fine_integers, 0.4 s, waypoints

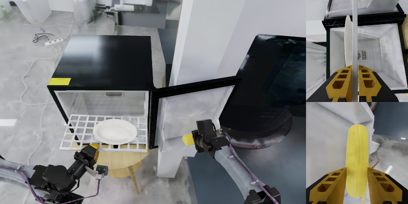R 432 -160 177, 59 14 -80, -65 -50 -57, 39. L 173 245 300, 98 -21 -1, 0 5 -100, 8. Camera -114 -39 991, 65 15 -75, 29 -96 6
43181,-16034,17708,-23149,12471,-6596,3895,17349,24532,29960,-10716,13916,-13252,803

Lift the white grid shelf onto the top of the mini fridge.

43384,-16014,17523,-23157,12444,-6702,0,16433,23926,31359,-11192,13273,-13395,0
